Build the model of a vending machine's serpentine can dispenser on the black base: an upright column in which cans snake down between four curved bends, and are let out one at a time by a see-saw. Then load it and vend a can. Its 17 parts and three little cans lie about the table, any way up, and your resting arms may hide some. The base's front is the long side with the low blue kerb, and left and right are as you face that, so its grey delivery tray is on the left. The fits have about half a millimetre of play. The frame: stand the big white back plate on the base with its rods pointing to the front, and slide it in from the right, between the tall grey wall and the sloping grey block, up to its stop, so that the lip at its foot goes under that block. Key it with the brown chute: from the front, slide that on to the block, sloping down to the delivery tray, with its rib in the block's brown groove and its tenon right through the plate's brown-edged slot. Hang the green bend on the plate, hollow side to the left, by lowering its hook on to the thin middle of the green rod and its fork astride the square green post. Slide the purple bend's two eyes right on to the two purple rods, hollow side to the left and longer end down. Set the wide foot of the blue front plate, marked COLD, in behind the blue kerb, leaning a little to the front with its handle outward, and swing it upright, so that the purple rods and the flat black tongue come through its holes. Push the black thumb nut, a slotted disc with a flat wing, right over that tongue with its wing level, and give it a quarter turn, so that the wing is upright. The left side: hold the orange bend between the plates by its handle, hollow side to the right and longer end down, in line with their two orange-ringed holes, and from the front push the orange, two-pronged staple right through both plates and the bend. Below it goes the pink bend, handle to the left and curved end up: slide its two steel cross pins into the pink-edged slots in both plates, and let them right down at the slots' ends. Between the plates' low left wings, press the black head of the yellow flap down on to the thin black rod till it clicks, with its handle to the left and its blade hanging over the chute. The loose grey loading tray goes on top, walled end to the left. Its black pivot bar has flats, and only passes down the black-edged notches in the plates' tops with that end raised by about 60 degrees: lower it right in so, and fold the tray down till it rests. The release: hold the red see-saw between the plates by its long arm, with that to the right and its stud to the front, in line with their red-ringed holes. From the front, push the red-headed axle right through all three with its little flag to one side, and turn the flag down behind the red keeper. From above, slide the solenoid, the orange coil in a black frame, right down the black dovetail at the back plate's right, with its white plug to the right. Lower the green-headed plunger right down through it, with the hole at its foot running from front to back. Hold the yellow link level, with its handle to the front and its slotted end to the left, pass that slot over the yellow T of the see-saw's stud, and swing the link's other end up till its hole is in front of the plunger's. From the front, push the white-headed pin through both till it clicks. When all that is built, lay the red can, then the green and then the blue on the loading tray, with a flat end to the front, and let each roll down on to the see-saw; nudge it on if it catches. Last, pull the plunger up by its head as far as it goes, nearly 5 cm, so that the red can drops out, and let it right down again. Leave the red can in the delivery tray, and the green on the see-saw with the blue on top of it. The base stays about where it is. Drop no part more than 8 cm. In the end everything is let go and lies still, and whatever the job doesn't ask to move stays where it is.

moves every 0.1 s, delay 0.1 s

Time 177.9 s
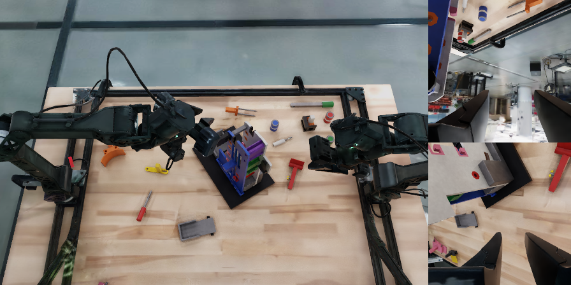C564 R561710329441581500581559495019 L495692362558558557428504569037

L497505511498497502500
L496506510498498503500
L495507511498498503500
L494509511498497503500
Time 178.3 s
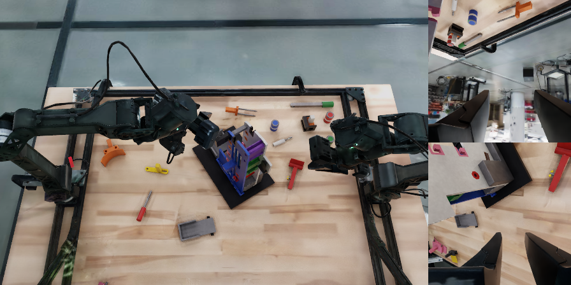C564 R561710329441581500581559495019 L493694367554561558425504566037

L494510511498497503500
L494510511497497503500
L494510510497497503500
L494509511498497503500
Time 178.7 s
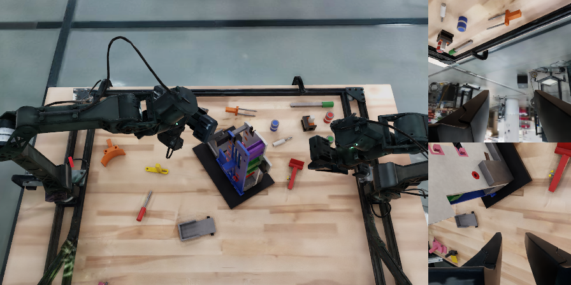C564 R561710329441581500581559495019 L490698372549565558422503562037

L495507509498498503500
L494509509498498503500
L493510508497498503500
L491510509497497503500
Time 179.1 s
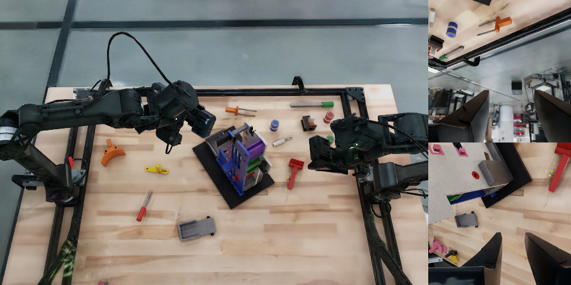C564 R561710329441581500581559495019 L488701375545569557420503559037

L492510509497498503500
L492510509497498503500
L492510509497498504500
L492510509497497504500
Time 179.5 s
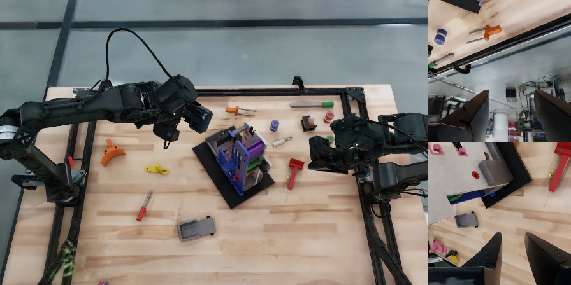C564 R561710329441581500581559495019 L484704379540573556417502556037

L493508508498498503500
L493508506498498502500
L493508505498498502500
L493507505498498502500
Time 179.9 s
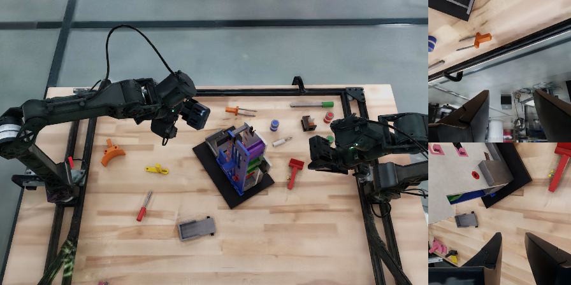C564 R561710329441581500581559495019 L481708382535576554416501554037

L494507504498499502500
L495506504498499502500
L495506503498499502500
L495505503498499502500
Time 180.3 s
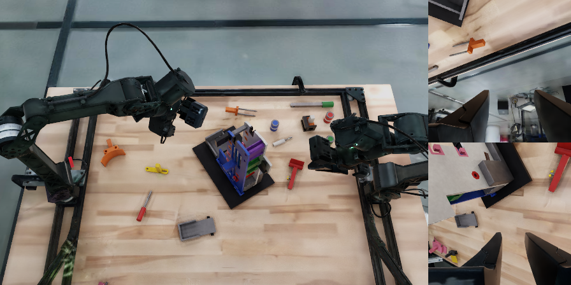C564 R561710329441581500581559495019 L479710383533578553415500552037

L496504503
L496504503499499501500
L497504502
L497504502499499501500
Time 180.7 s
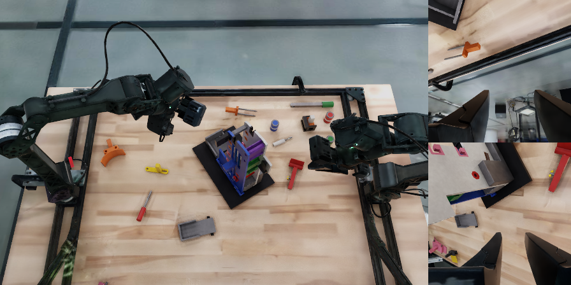C564 R561710329441581500581559495019 L477712385531580552414500551037

L496504502498499502500
L496503503
L497504502
L497504502499499501500
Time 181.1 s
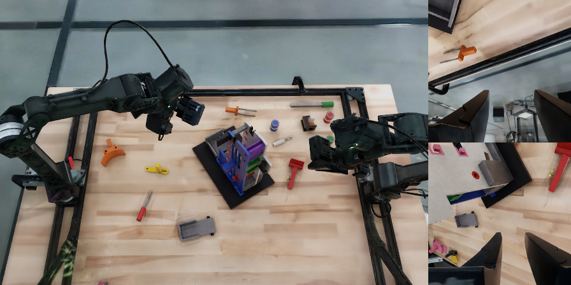C564 R561710329441581500581559495019 L476713386529581551413499550037

L497503502
L497502503499499501500
L497503502
L498503502
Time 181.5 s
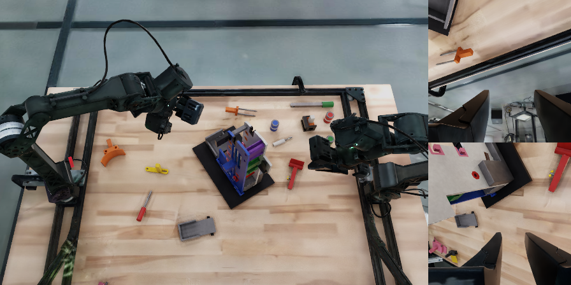C564 R561710329441581500581559495019 L475714386527582550413499549037

L499502500
hold
hold
L496504502498499501500
L485514508494496504500
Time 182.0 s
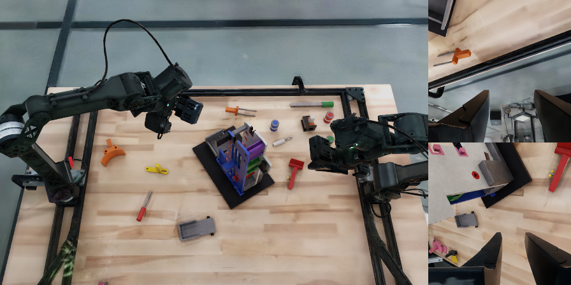C564 R561710329441581500581559495019 L474715387527582550413499548037

L471526514489493507500
L456538518484489510500
L443545516478486511500
L433547510474482511500
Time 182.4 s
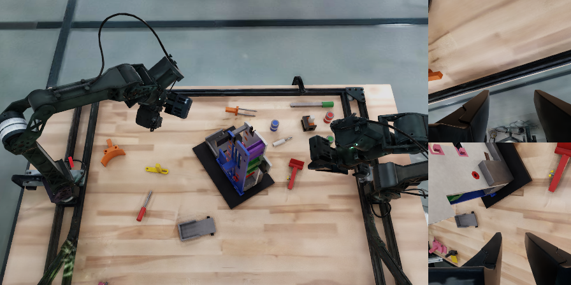C564 R561710329441581500581559495019 L460726392513592537408497538037

L428545501470479509500
L428540491468477506500
L432533482467475503500
L441525475468474500500
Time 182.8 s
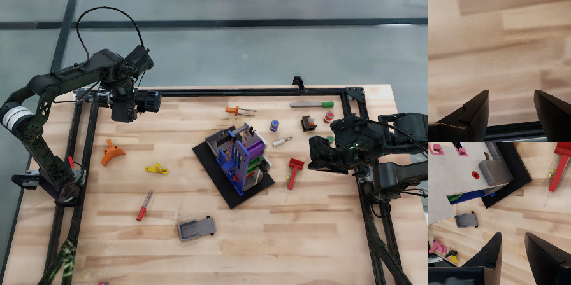C564 R561710329441581500581559495019 L431743390498600498400498509037

L452517471470475498500
L463510472473476496500
L473504475478479495500
L482501481484484496500
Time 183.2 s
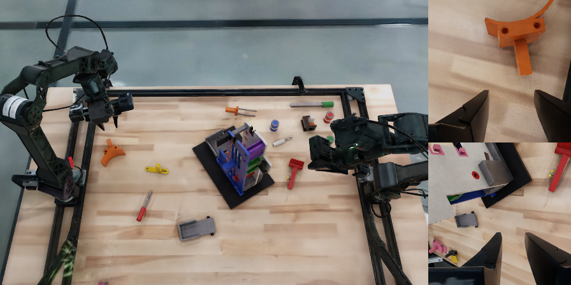C564 R561710329441581500581559495019 L414748379509591461403499475037

L491500489490490498500
L497500495496496499500
hold
hold
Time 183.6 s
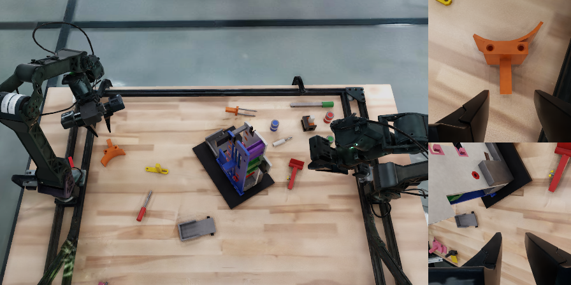C564 R561710329441581500581559495019 L410748374517586452407498464037

hold
hold
L501505498
L503509497
L503510496
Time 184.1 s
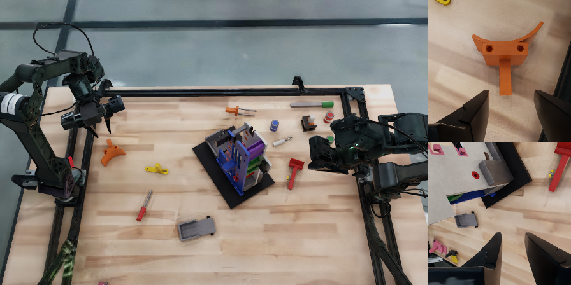C564 R561710329441581500581559495019 L411749374518586452407499464037

L502509496
L502508496
L502507497
L502506497
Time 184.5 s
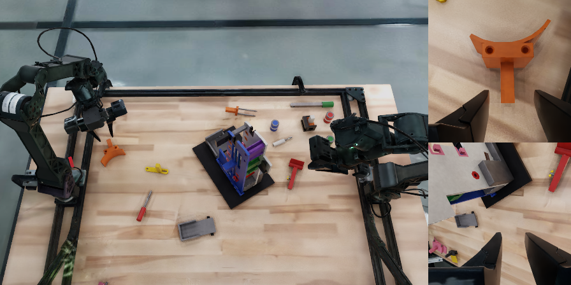C564 R561710329441581500581559495019 L411753372518586452407499464037

L502506498
L501506498
L501505498
L501505497
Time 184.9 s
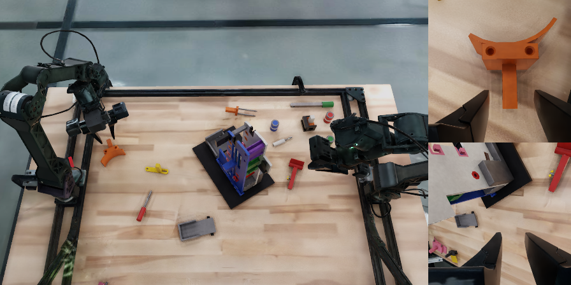C564 R561710329441581500581559495019 L412755371518586452407499464037

L502505498
L502505498
L501504498
L500504498
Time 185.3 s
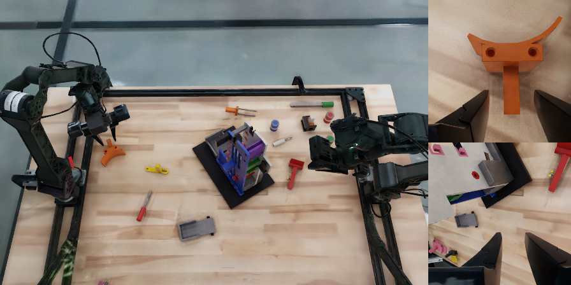C564 R561710329441581500581559495019 L413757371518586452407499464037

L501504498
L501504499500501500500
L501505498
L501505498
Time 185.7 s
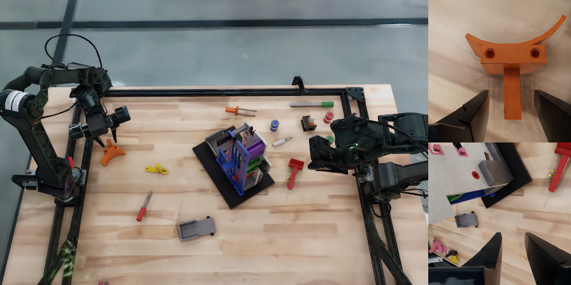C564 R561710329441581500581559495019 L413758370517586452407499464037

L501503498
L500501499500500500463
L500501499500500500463
L500500500500500500476
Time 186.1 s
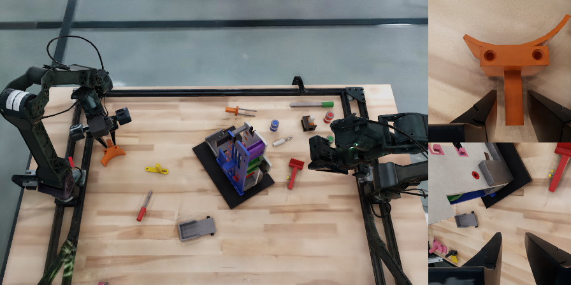C564 R561710329441581500581559495019 L413759369517586452406499465019

L500500500500500500488
L500500501500500500488
L500500500500500500488
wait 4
L500492500
L500484499
L503479501503504501490
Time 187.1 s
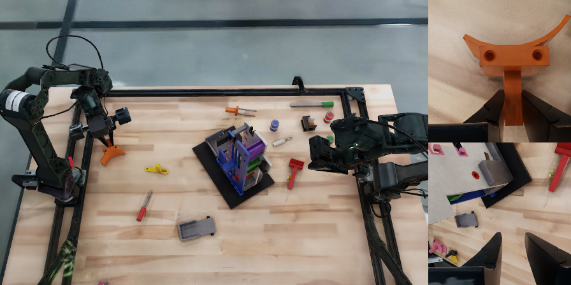C564 R561710329441581500581559495019 L413757369517586451407499465013

L506479501506508502490
L510488502509512504490
L512497503511514504490
L513500504512515504490
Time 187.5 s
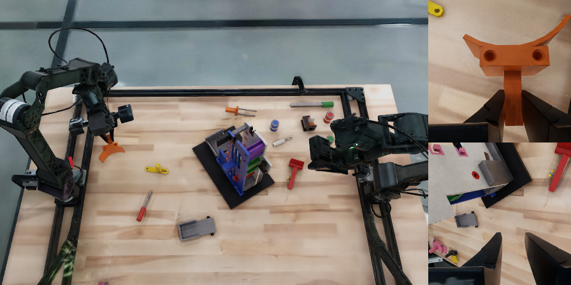C564 R561710329441581500581559495019 L416751370508590457403497476013

L514500503512514503490
L509500502507509502490
L510499502507508502490
L512498502509510502490
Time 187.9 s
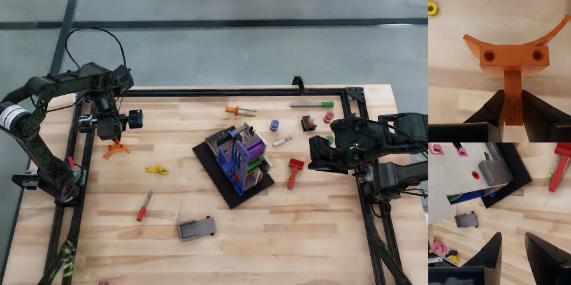C564 R561710329441581500581559495019 L420752371498595469400495493013

L512499501509510501490
L511498501508509500490
L513497502509509500490
L514497501509509501490
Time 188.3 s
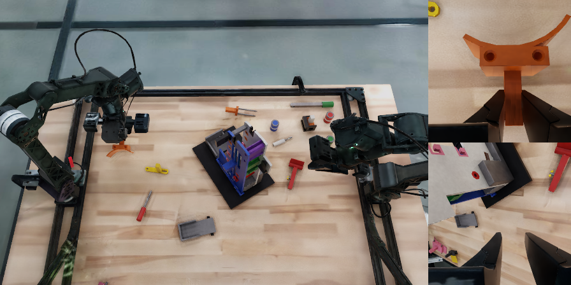C564 R561710329441581500581559495019 L425751372493598481400494505013

L514497501509509500490
L514496500509509500490
L515496499509509500490
L511496500506506499490
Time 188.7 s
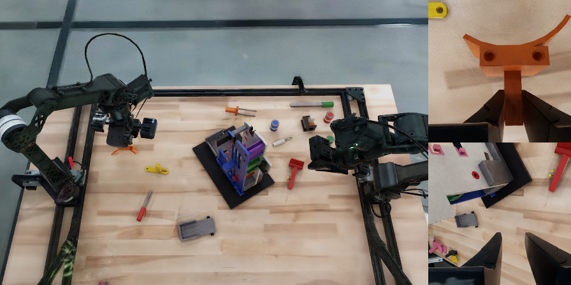C564 R561710329441581500581559495019 L430750372491599494402492517013

L510496499506505499490
L511496498506506499490
L514495497507507499490
L513496499507506499490
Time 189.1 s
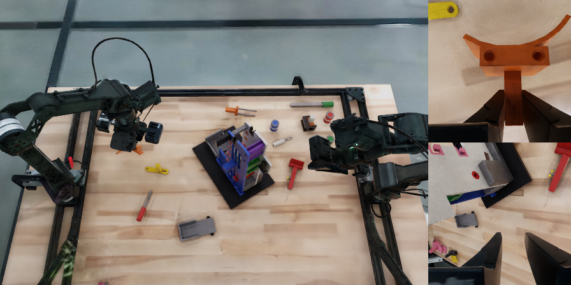C564 R561710329441581500581559495019 L435749372492600504404491525013

L513495498507506498490
L513494497507506498490
L513494496507507498490
L513495496507507498490
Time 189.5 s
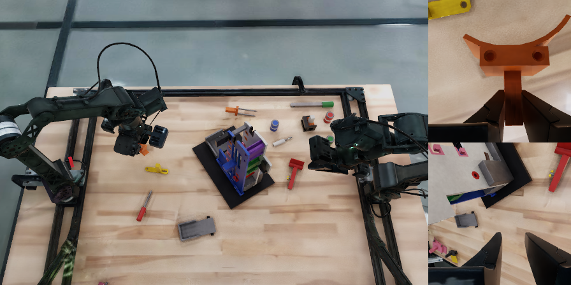C564 R561710329441581500581559495019 L440747372494599514406490533013

L509496497504504499490
L509496496504504499490
L511494495505505498490
L513494494506506497490
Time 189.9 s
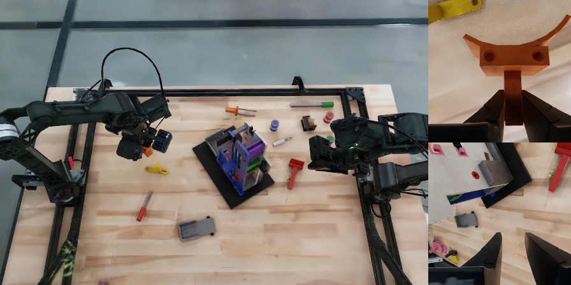C564 R561710329441581500581559495019 L444745370497598521409489539013

L513494494506506497490
L510495495505505498490
L510494494505504498490
L511494493505504497490
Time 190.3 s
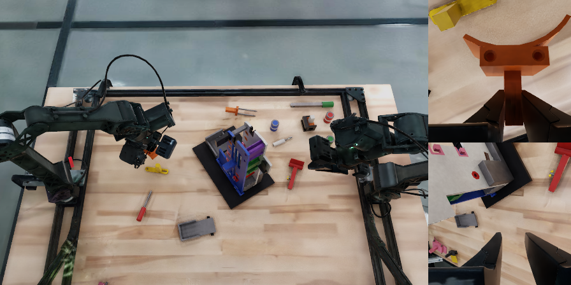C564 R561710329441581500581559495019 L449743368502596529412488545013

L512493492505505497490
L511494492505505497490
L512493493505505497490
L508496495503504498490
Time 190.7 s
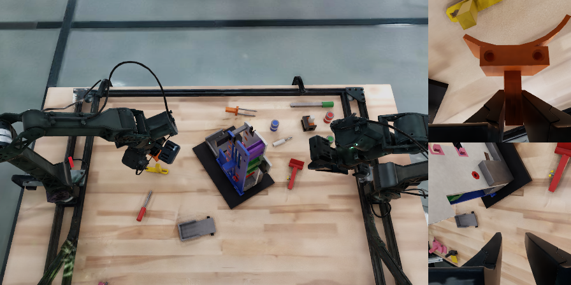C564 R561710329441581500581559495019 L454741365508593535414488550013

L507496494503503498490
L508495492504504497490
L510494490505505496490
L510494490504505497490
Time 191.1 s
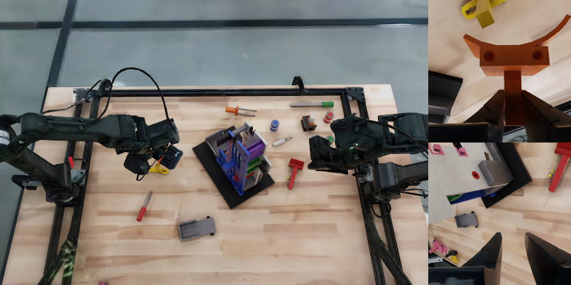C564 R561710329441581500581559495019 L457739363513591540417488554013

L510494490504504497490
L509494492504504497490
L508495491504504497490
L508495490503504497490
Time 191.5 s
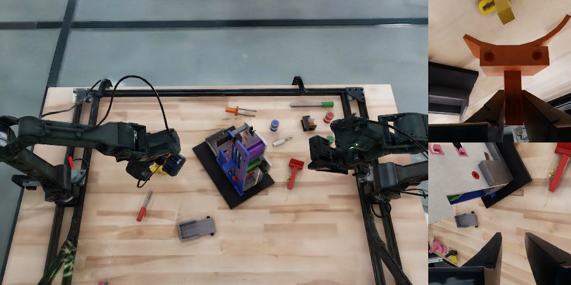C564 R561710329441581500581559495019 L461737359519588544420488558013

L508495488503504497490
L508495488504504497490
L508495489504504497490
L508495488504505497490
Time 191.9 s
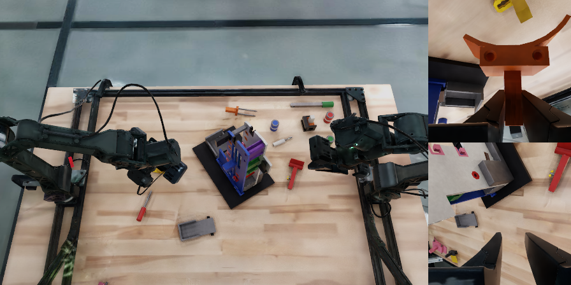C564 R561710329441581500581559495019 L464735355525585547423488563013

L506497492502503498490
L505498492502503498490
L504498489502504498490
L505498485503504497490
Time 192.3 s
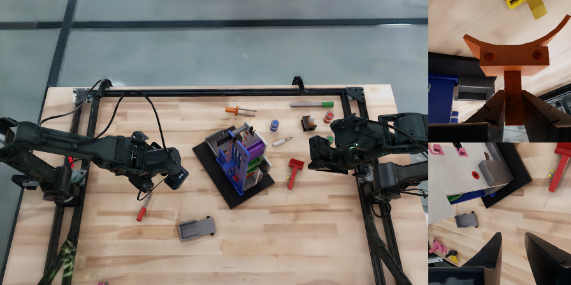C564 R561710329441581500581559495019 L467734351530582548426488566013

L505498486503504497490
L506498486503504497490
L506498486503504497490
L505498487503504498490
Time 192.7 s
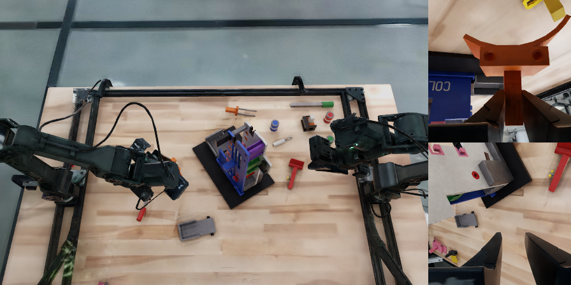C564 R561710329441581500581559495019 L469733346536579550429488570013

L503500487502504498490
L502501486502504498490
L502502485502504498490
L502501485503504498490
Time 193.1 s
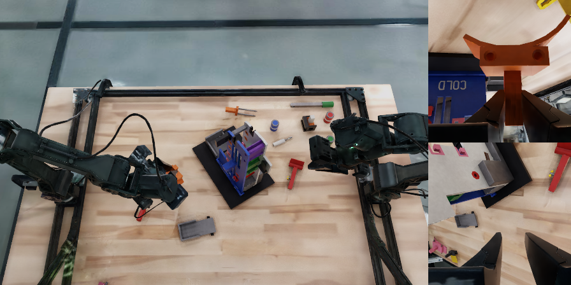C564 R561710329441581500581559495019 L471733340541576550433488573013

L502501485503504499490
L503501485502504499490
L503501485502504498490
L502501488502504498490
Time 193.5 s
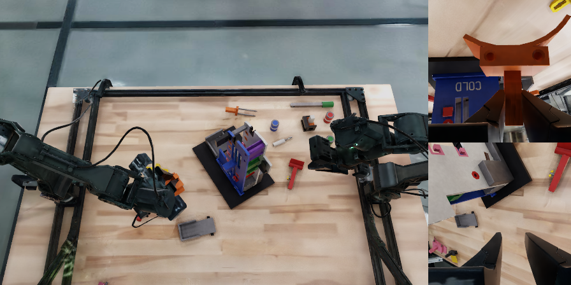C564 R561710329441581500581559495019 L472733334545574550438486577013

L500502488502504498490
L499503486502504499490
L499503485502504499490
L499503485502504498490
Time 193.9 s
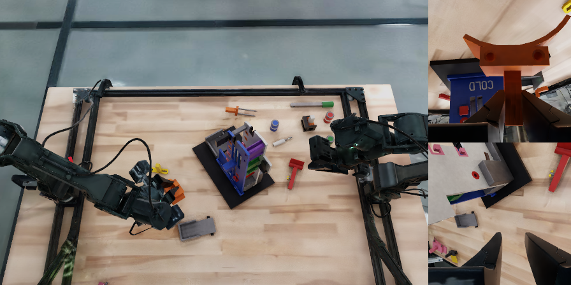C564 R561710329441581500581559495019 L472734329550571550442485580013

L499503486502504498490
L499503486502504499490
L499503485502504499490
L499503488502503499490
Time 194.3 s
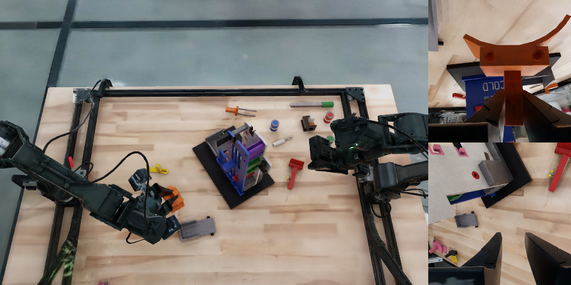C564 R561710329441581500581559495019 L472735323554569549446484583013

L498503488502503498490
L497503487502504498490
L496503485502504498490
L497502486502504498490
